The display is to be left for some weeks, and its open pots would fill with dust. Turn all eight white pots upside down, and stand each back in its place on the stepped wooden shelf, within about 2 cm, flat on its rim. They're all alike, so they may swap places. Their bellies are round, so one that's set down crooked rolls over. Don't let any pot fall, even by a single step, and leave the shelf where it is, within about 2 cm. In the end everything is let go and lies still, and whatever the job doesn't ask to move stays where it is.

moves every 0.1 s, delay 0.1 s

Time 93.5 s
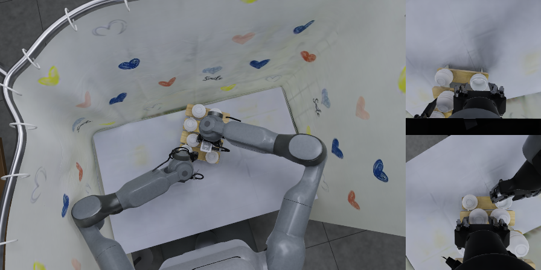C579 R506866314498600496403499523061e584748288 L481874308503594534401500511071e402786239

R502505500 L499504501e500493504
R502504499 L499501502
R502503499499501500514 L499500501501500500482
R502503499499501500511 L499500500500499500482
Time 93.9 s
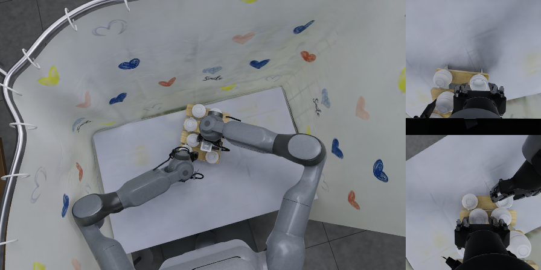C579 R506867315498600495403499523061e584749288 L481875308503594534401500511068e402785240

R502503499500500499507 L498501499500499500488
R502503499 L498502500500500500494
R501496496 L498495497500500500494e496492501
R500489493 L498488493500500500494e494489501
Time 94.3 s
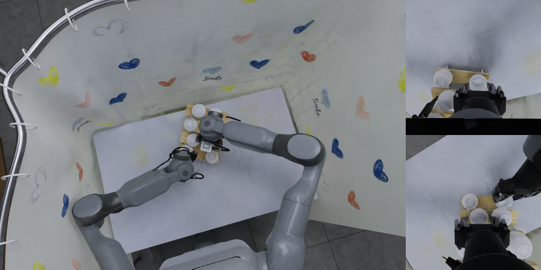C579 R506867314499600495403500523070e584749288 L481875308504594534401500511060e402784240

R498480491499501501500 L498478491500500499504
R497473491499502502500 L499473488
R500471493496506506500 L502469491498497494500
R501471494493509509500 L507468492496496488500
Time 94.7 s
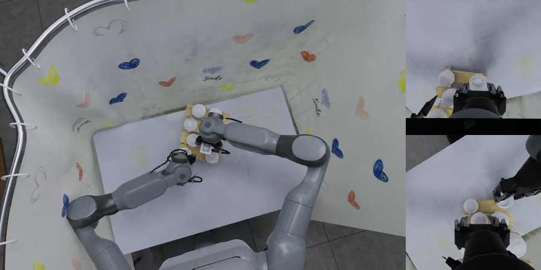C579 R505860309496600492403498525070e587746287 L481867303505595532400503510060e398780239

R509478501492512510500 L508474500496495487500
R511483504491512511500 L512480503495495487500
R517486508491513511506e531501483 L517484507494495486500
R519488510491513511506e530502482 L517485511494494486500
